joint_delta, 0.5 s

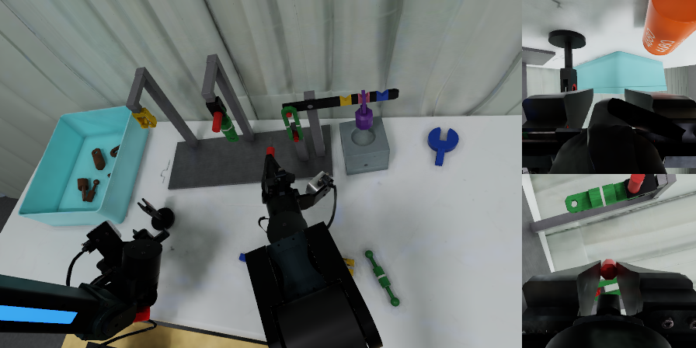R joints 29 136 56 86 6 103, 484 12 158, 91 42 5, 6 -25 97, 16. L joints -20 104 21 36 -58 -42, 312 312 94, 60 70 -40, -75 66 3, 41. Camera 165 -189 705, 45 32 -84, 20 -95 -26

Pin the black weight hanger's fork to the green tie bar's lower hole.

R500500500500500500484 L409697650416349320501
